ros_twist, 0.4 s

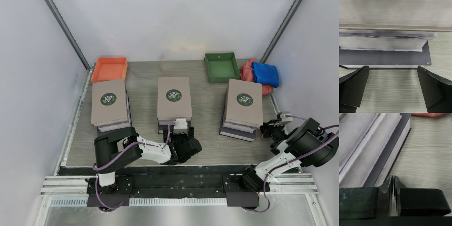R 290 -445 32, 95 18 -27, 14 -98 -16, 0. L 246 -10 45, 94 0 -35, 1 -100 3, 92. Camera -112 24 853, 50 1 -87, -1 -100 -2

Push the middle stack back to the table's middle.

right_twist: {linear: {x: 0.000, y: 0.000, z: 0.000}, angular: {x: 0.00, y: 0.00, z: 0.00}}
right_gripper: {position: 0.000}
left_twist: {linear: {x: 0.070, y: -0.001, z: 0.003}, angular: {x: -0.02, y: 0.00, z: 0.07}}
left_gripper: {position: 0.092}
